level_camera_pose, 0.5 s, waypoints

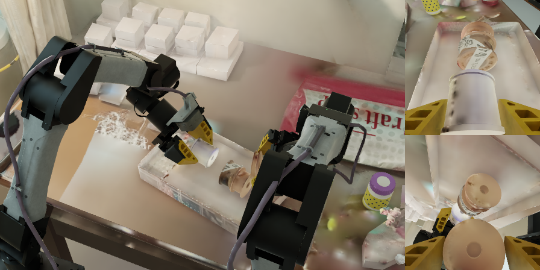R 114 918 685, -54 76 36, -24 27 -93, 57. L -5 983 775, 73 48 -49, -57 2 -82, 48. Camera 1052, 0 77 64, 100 0 0
R529729421446576536476527407057 L499746444573548451443502418048

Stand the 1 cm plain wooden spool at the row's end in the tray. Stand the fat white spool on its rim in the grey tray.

R531734419442571539452508413042 L500745441574541447443497418033
